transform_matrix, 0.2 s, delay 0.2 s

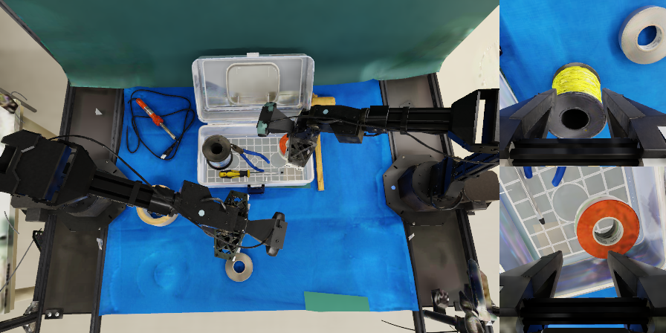R 109 -111 87, 2 8 -100, 96 -30 0, 43. L -104 59 108, -1 -1 -100, -97 24 1, 41. Camera -164 13 890, 27 0 -96, -1 -100 -1
right matrix: 0.295 0.955 0.022 0.109 0.951 -0.296 0.085 -0.111 0.087 -0.004 -0.996 0.087; gripper: 0.043
left matrix: -0.236 -0.972 -0.008 -0.104 -0.972 0.236 -0.008 0.059 0.009 0.006 -1.000 0.108; gripper: 0.041

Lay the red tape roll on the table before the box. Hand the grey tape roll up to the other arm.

right matrix: 0.300 0.954 0.026 0.110 0.949 -0.301 0.090 -0.112 0.093 -0.002 -0.996 0.090; gripper: 0.042
left matrix: -0.333 -0.943 -0.012 -0.155 -0.943 0.333 -0.005 0.044 0.009 0.010 -1.000 0.096; gripper: 0.042
